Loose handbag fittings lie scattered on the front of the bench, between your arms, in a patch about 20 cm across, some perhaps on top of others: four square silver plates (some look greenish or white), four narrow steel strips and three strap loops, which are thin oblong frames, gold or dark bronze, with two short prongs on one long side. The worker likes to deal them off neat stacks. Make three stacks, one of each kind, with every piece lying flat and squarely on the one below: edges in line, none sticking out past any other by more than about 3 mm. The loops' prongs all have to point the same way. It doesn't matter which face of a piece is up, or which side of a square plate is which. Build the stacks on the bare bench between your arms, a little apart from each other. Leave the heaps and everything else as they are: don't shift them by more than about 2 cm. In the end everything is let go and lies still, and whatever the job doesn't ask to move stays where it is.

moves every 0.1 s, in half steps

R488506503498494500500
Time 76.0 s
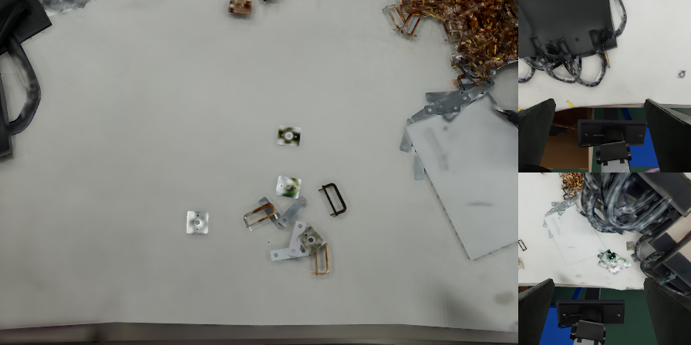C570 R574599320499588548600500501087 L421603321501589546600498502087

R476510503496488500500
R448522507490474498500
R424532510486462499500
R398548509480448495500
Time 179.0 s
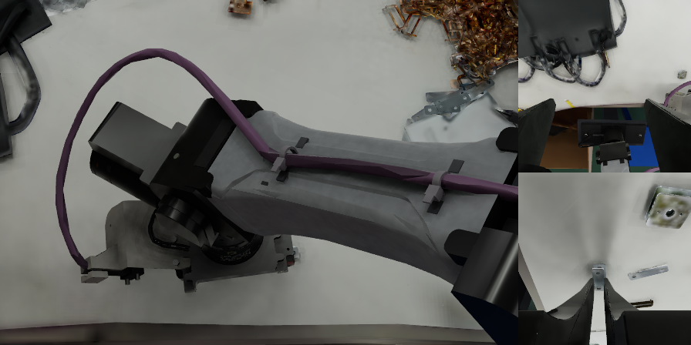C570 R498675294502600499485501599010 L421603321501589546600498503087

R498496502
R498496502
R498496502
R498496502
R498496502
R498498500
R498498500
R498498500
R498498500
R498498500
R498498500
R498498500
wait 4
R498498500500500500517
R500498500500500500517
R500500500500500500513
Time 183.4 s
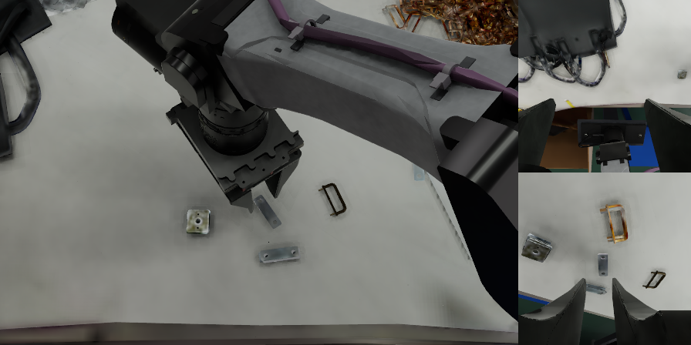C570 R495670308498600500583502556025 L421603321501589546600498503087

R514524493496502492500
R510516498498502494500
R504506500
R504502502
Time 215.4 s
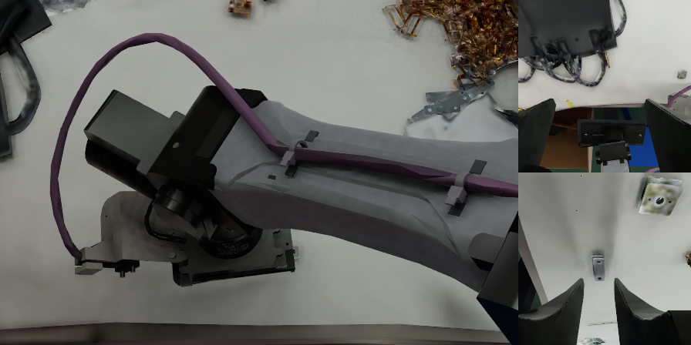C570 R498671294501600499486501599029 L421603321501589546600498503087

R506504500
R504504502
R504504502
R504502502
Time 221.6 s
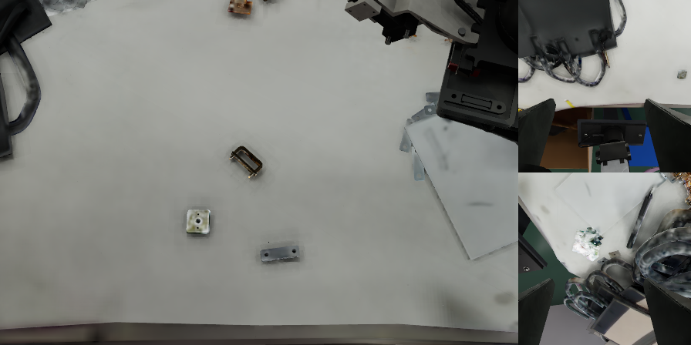C570 R552632313502600497527503596087 L421603321501589546600498503087

R531474511504490502500
R512480509506490504500
R500484508506492504500
R498484506506494502500
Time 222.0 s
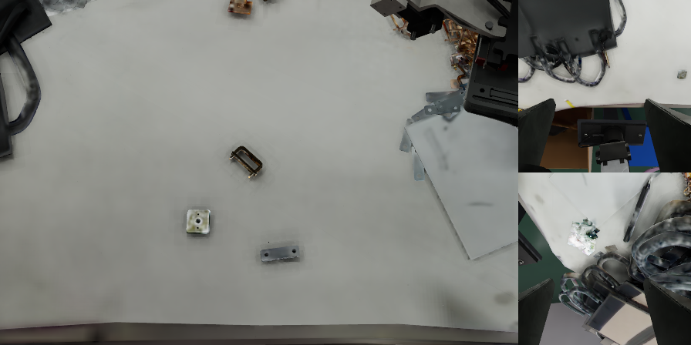C570 R555631314502600496525503597087 L421603321501589546600498503087

R496484506506496502500
R496484506506496502500
R496488504506496502500
R498492502
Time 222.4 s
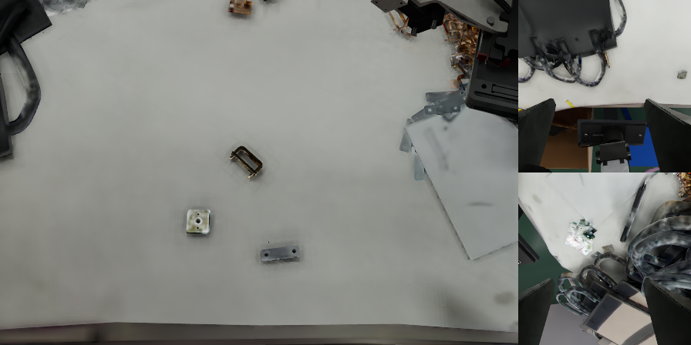C570 R555630315502600498523502597087 L421603321501589546600498503087

R498492500
R498492500
R498494498
R498496498
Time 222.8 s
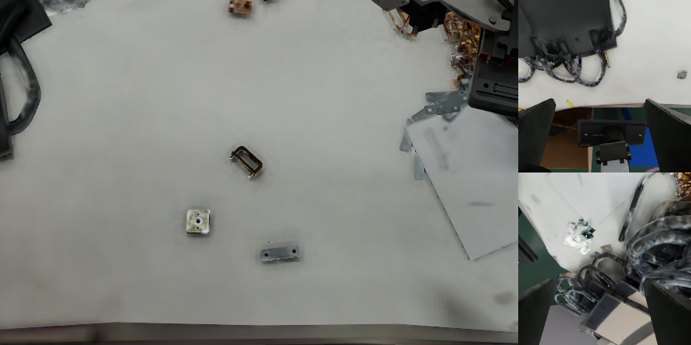C570 R555629315501600499523500597087 L421603321501589546600498503087

hold
hold
hold
hold
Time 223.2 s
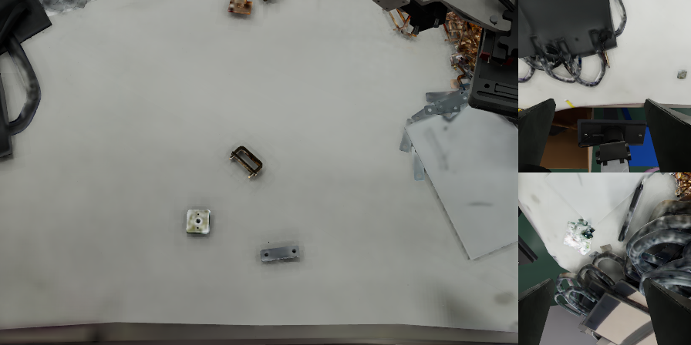C570 R555629315501600500523500597087 L421603321501589546600498503087

hold
hold
hold
hold
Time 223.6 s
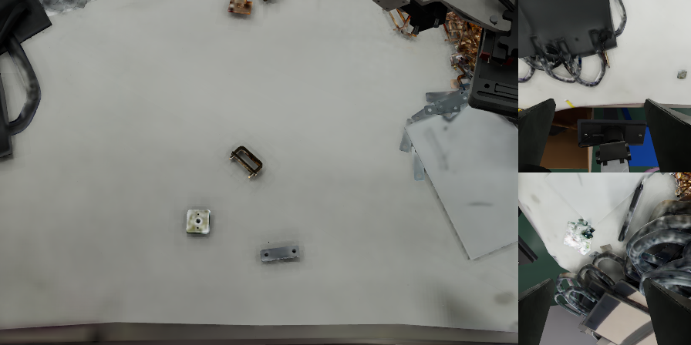C570 R555629315501600500523500597087 L421603321501589546600498503087

hold
hold
hold
hold
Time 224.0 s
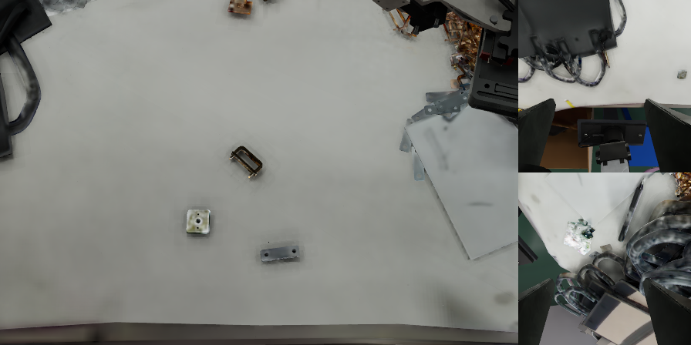C570 R555629315501600500523500597087 L421603321501589546600498503087

done
